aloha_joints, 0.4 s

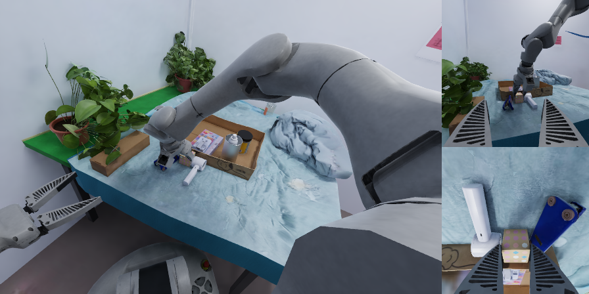R joints 29 -10 -140 -88 0 -36 54, 487 -174 59, 43 -37 -82, 65 76 0, 56. L joints 87 71 34 -93 -59 -47 -35, 285 158 169, 57 -82 0, -82 -57 0, 110. Base. Head -24 41. Camera -110 0 632, 68 -40 -61, -35 -91 20
[1.517, 1.237, 0.594, -1.624, -1.027, -0.819, -0.614, 0.91, 0.503, -0.173, -2.436, -1.532, 0.008, -0.634, 0.937, 0.47, 0.000, 0.000, 0.000, -0.420, 0.718]

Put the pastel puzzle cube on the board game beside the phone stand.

[1.517, 1.237, 0.594, -1.624, -1.027, -0.819, -0.614, 0.91, 0.571, -0.193, -2.425, -1.618, 0.017, -0.640, 0.966, 0.42, 0.000, 0.000, 0.000, -0.420, 0.716]
